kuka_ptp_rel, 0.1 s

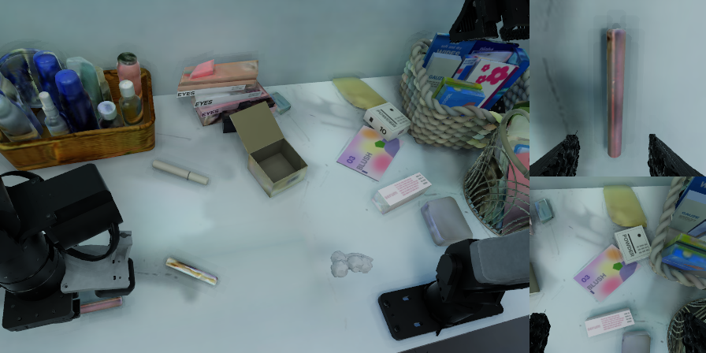R joints -14 76 99 -84 -7 -11, 277 -442 312, 50 1 -87, -1 -100 -1, 84. L joints -68 93 61 -57 0 20, 102 146 57, 0 -1 -100, -100 -3 0, 46. Camera -86 -8 574, 53 -24 -81, -23 -96 13

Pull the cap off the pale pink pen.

R: PTP_REL {A1 1.47, A2 -0.79, A3 -1.73, A4 0.18, A5 -1.25, A6 0.26}
R: GRIP(49.8)
L: PTP_REL {A1 -0.05, A2 1.08, A3 -1.05, A4 1.83, A5 -0.05, A6 0.12}
L: GRIP(45.6)
